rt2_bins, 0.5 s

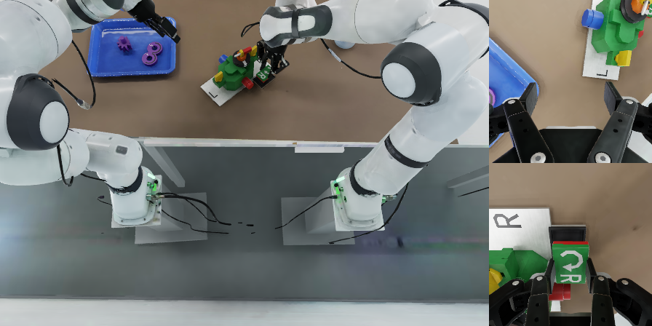R 385 -72 54, -17 19 -97, -74 -67 0, 39. L 410 252 192, 0 -43 -90, -60 -72 34, 74. Camera -281 14 1001, 31 -1 -95, 1 -100 1

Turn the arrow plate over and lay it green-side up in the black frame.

0 128 128 128 128 128 128 254 128 128 128 128 128 128 42
